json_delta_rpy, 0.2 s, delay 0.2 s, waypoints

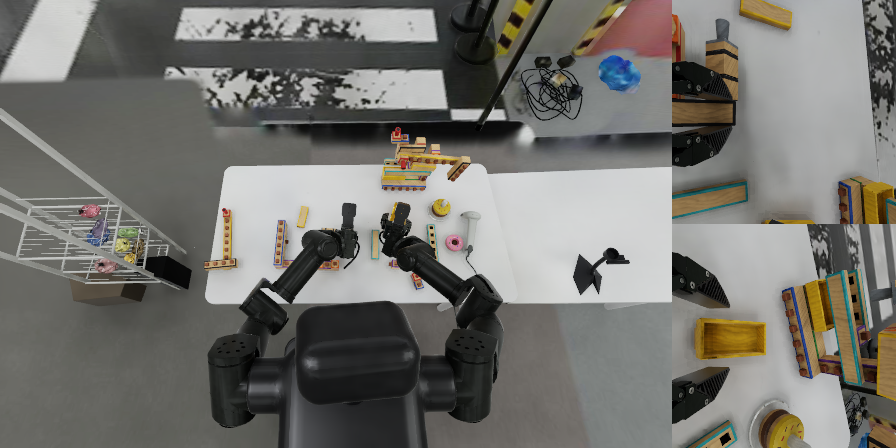R 571 -228 64, 67 -23 -71, -33 -94 -1, 69. L 507 -15 82, 49 -2 -87, -10 -99 -4, 31. Camera 47 22 1337, 37 0 -93, -2 -100 -1

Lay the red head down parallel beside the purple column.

{"right": {"position": {"x": -0.7, "y": 0.1, "z": -0.8}, "rotation": {"roll": -0.1, "pitch": -0.1, "yaw": -0.1}, "grip": 0.66}, "left": {"position": {"x": 4.1, "y": 5.9, "z": -12.0}, "rotation": {"roll": -1.6, "pitch": 2.3, "yaw": 2.9}, "grip": 0.00}}
